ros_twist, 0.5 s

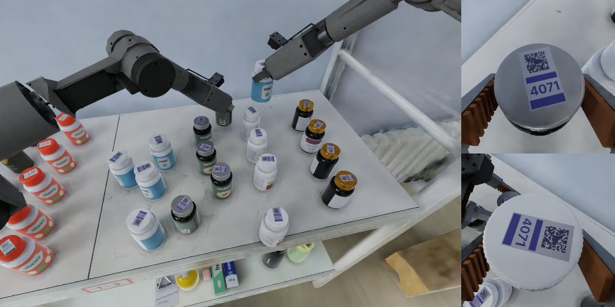R 662 -76 195, 44 56 -71, 78 -62 0, 50. L 683 25 96, 52 -48 -70, -68 -73 -1, 49. Base. Head 0 49. Camera 185 1 453, 66 0 -75, 1 -100 0

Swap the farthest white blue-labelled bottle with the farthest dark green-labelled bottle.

right_twist: {linear: {x: 0.000, y: 0.000, z: 0.000}, angular: {x: 0.00, y: 0.00, z: 0.00}}
right_gripper: {position: 0.037}
left_twist: {linear: {x: 0.000, y: -0.007, z: -0.050}, angular: {x: 0.00, y: 0.00, z: 0.00}}
left_gripper: {position: 0.037}
cmd_vel: {linear: {x: 0.000, y: 0.000}, angular: {z: 0.000}}
head: {pan: 0.00, tilt: 0.00}
